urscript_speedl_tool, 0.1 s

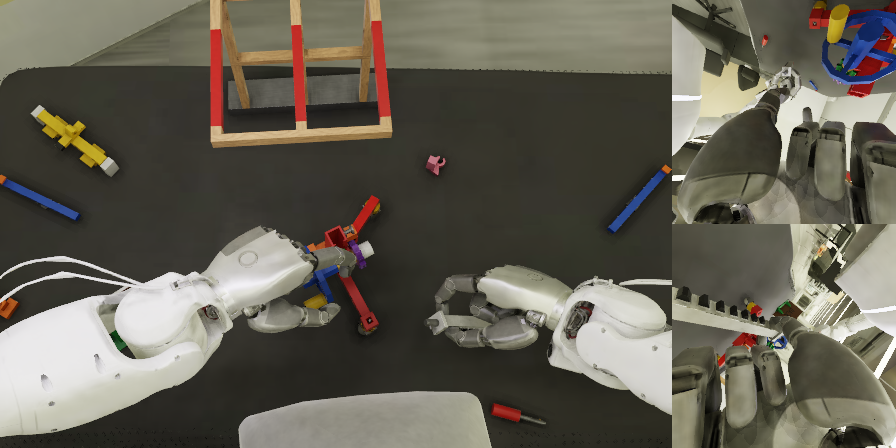R 148 903 166, -73 62 -28, 20 -20 -96, 13, tips -45 -80 193, -43 -100 194, -28 -73 100, -8 -77 94, 10 -85 84. L 0 811 191, 65 76 1, 31 -28 91, 33, tips -51 71 195, -49 113 193, -28 77 99, -7 79 94, 11 85 83. Camera 1015, 0 95 32, 100 0 0

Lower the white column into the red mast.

speedl(in_tool([-0.075, -0.032, 0.023, -0.19, -0.38, -0.06]), a=5) # right
rq_move(255) # right
set_thumb([0.000, 0.000, 0.000]) # right
set_index([0.000, 0.000, 0.000]) # right
set_middle([0.000, 0.000, 0.000]) # right
set_ring([0.000, 0.000, 0.000]) # right
set_little([0.000, 0.000, 0.000]) # right
speedl(in_tool([-0.052, 0.008, 0.046, -0.06, 0.44, 0.96]), a=5) # left
rq_move(158) # left
set_thumb([0.000, 0.000, 0.000]) # left
set_index([0.000, 0.000, 0.000]) # left
set_middle([0.000, 0.000, 0.000]) # left
set_ring([0.000, 0.000, 0.000]) # left
set_little([0.000, 0.000, 0.000]) # left
